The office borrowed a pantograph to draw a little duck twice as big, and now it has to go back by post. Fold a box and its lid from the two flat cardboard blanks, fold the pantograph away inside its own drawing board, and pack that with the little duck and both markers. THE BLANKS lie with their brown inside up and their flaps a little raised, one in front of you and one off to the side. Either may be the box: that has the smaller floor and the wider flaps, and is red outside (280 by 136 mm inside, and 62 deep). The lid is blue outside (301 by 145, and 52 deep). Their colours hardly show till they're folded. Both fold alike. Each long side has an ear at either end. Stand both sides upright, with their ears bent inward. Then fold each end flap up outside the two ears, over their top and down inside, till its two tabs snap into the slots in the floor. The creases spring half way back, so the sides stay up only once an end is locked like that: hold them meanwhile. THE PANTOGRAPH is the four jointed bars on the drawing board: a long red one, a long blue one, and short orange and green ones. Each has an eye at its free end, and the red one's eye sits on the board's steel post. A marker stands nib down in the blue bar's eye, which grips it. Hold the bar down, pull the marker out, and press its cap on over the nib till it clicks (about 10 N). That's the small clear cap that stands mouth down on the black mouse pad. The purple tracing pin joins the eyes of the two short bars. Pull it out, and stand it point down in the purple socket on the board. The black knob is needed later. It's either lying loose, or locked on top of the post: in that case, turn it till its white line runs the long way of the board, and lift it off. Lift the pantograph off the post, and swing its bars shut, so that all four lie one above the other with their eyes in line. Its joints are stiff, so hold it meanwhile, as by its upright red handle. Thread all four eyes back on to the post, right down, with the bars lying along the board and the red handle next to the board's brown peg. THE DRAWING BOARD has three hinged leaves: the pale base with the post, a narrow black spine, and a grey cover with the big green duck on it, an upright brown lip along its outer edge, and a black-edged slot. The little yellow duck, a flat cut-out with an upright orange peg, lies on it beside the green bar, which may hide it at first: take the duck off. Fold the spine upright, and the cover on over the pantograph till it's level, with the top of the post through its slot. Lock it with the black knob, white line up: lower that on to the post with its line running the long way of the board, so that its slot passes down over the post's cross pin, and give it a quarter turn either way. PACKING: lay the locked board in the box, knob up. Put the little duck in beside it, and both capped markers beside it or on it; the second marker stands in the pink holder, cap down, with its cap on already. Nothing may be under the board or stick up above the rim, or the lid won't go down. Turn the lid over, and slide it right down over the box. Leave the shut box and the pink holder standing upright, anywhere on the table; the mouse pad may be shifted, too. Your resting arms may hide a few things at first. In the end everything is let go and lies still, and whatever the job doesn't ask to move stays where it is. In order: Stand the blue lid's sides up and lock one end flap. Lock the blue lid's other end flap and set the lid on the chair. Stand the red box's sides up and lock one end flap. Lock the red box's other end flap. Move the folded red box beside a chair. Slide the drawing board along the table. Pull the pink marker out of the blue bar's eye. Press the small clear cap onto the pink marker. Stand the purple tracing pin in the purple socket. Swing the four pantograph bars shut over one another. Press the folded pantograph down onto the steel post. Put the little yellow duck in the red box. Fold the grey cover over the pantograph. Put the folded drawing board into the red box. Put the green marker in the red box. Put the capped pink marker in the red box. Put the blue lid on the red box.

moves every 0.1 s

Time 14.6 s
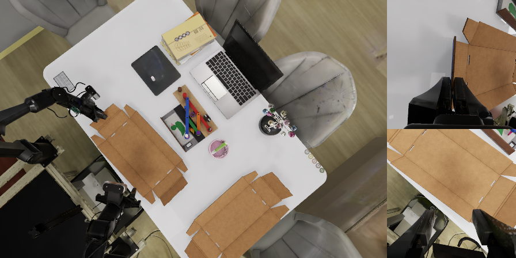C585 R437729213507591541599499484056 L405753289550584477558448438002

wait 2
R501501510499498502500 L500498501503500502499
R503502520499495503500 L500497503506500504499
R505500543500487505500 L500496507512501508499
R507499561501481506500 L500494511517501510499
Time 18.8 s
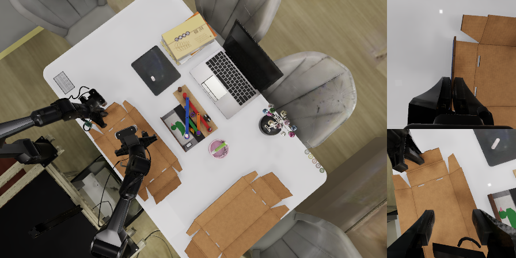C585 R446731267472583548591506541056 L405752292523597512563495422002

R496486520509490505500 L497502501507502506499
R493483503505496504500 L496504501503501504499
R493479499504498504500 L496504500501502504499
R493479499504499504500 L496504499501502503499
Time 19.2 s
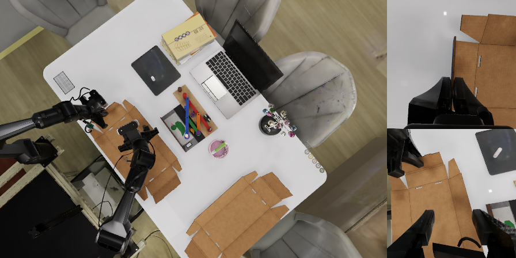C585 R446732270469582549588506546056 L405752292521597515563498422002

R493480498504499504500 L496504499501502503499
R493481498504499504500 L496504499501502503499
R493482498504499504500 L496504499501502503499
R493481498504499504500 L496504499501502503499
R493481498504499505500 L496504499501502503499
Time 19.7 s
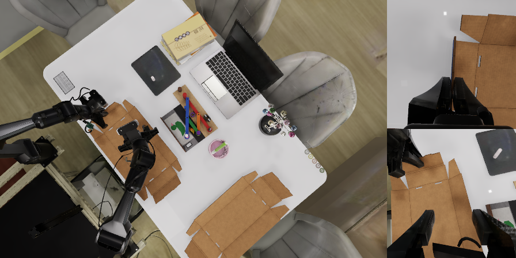C585 R446731270469582549588505547056 L405752292521597515563498422002

R493482498503499505500 L496504499501502503499
R493481498503499505500 L496504499501502503499
R493481498504500504500 L496504499500501503499
R493481498504500504500 L497504499
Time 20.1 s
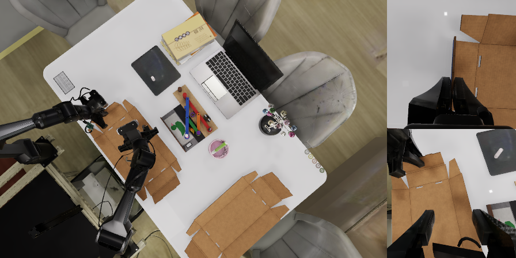C585 R446732270469582548588506547056 L405752293521596516562499422002

R493481498504500504500 L497504499
R493481498504500504500 L497504499
R494481498504500504500 L497504499
R493481498504500504500 L497504499
R495483498503500503500 L497504499
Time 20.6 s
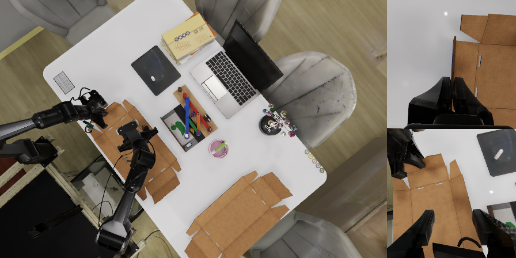C585 R445731270468581549588507547056 L405752293521597516562500422002

R495484498503500503500 L497503499
R495484498503500503500 L498503499
R496484498503500503500 L499502499
R496484498503500503500
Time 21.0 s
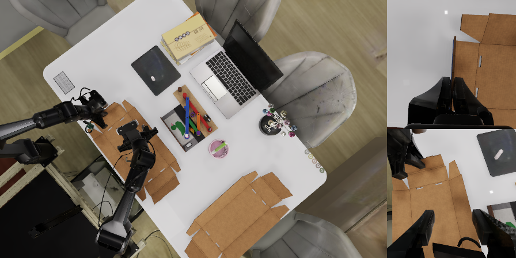C585 R445731270468581549588507547056 L405752293520597515562500422002

R496484498503500503500
R496484498503500503500
R495484498503500503500
R496487498503500502500
R497492498
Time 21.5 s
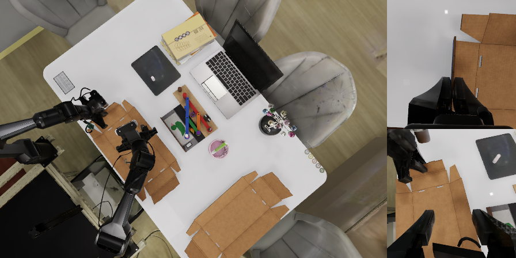C585 R445728270467579551588507547056 L405753292519597515562500422002

R498496498
R498497499
R502525511506492500500 L499500500502501502499
R506553524512486499500 L499501500504501504499
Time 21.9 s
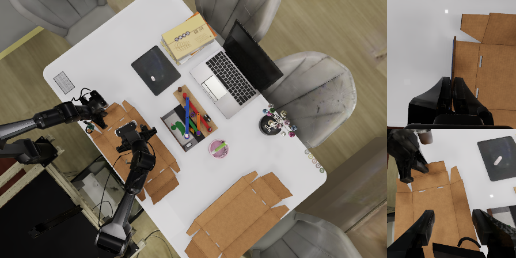C585 R444730272464577552586505551056 L404753292518597516561502421002

R509561526512485498500 L499501501504501503499
R510560521509489497500
R506534511505494498500
R502512506504497499500
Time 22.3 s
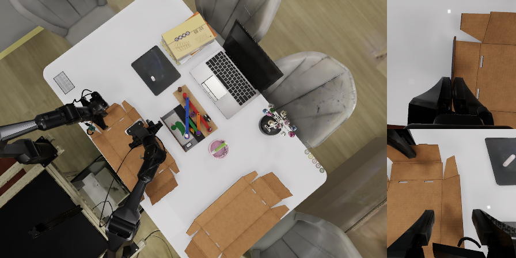C585 R447748277460574554579498561056 L404753292516597518561505421002

R499501502
R498499501
R498500500
hold
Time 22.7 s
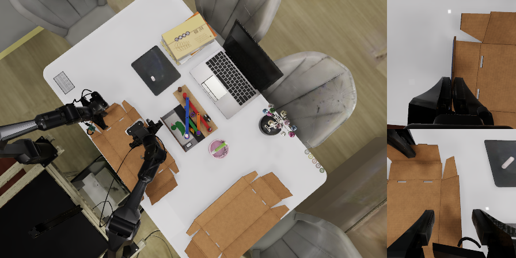C585 R447748278460573555578496562056 L404753292516597519561505421002

R498500500
hold
R498500500
R498500500
R498500500
R498500500
R498500500
R498510500498499502500
R498520500497499503500
R498525500496498503500
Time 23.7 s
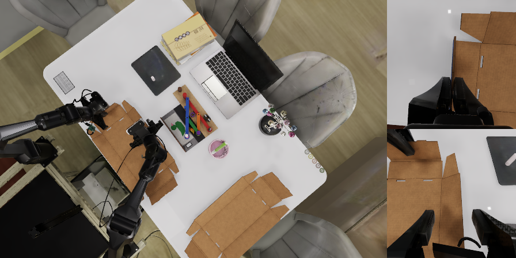C585 R447752278458573554579499562056 L404753292516597519561505421002

R498525500497498503500
R498522500497497503500
R498520501497497503500
R498512501498498502500
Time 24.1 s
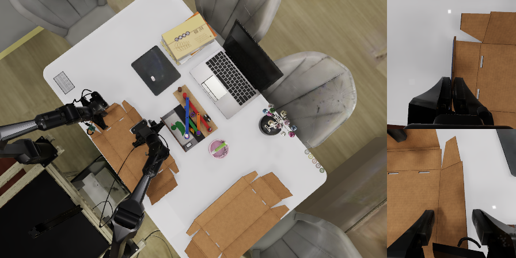C585 R447760278456574551578503562056 L404753292516597519561505421002

R497505499
R489498493
R481495488
R477490485
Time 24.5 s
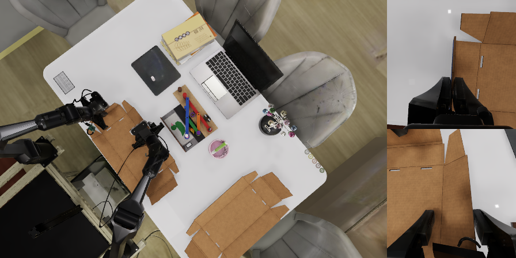C585 R446762276456574550579505562056 L404753292516597519560505420002

R477484485
R476482486500496500491
R474482485500495501491
R473486485499495501487
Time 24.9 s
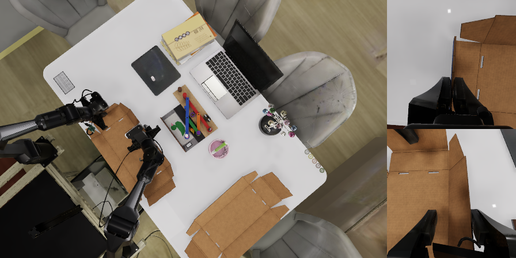C585 R443757273458574552580503561046 L404753292515597519559506420002

R472490484498495502491
R473494485498495502487
R473496485497495502490 L501499500
R476498487497495502489
